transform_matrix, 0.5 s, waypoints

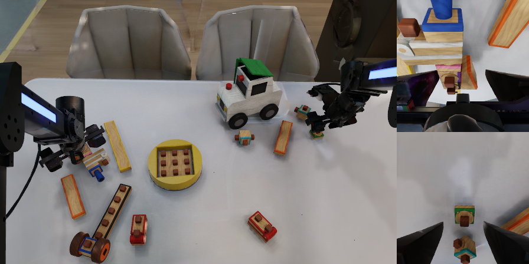R 529 -401 42, 25 3 -97, -15 99 -1, 54. L 527 312 36, 42 28 -86, -54 84 0, 79. Camera 5 27 702, 64 -7 -76, -11 -99 0
right matrix: -0.956 -0.149 0.253 0.529 -0.148 0.989 0.026 -0.401 -0.254 -0.012 -0.967 0.042; gripper: 0.054
left matrix: -0.725 -0.543 0.424 0.527 -0.468 0.840 0.276 0.312 -0.506 0.002 -0.862 0.036; gripper: 0.079

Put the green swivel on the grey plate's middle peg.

right matrix: -0.956 -0.148 0.253 0.529 -0.147 0.989 0.026 -0.401 -0.254 -0.012 -0.967 0.043; gripper: 0.055
left matrix: -0.726 -0.534 0.433 0.483 -0.464 0.845 0.266 0.307 -0.508 -0.008 -0.861 0.230; gripper: 0.080
